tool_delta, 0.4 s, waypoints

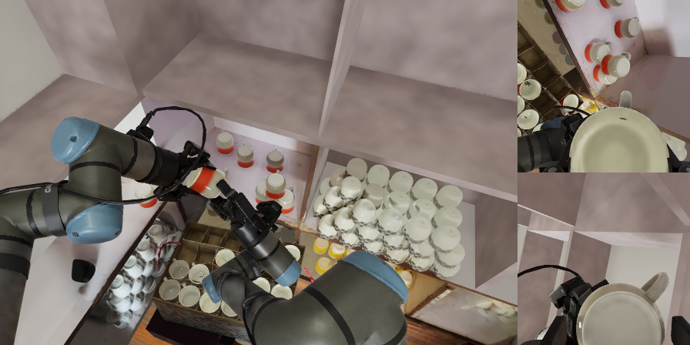R -111 615 453, -60 -65 46, -50 76 42, 87. L -129 604 458, 52 77 36, 58 -63 52, 67. Camera 1002, 0 78 62, 100 0 0

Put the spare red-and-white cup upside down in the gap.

R500501505500501500496 L499501499500500500476
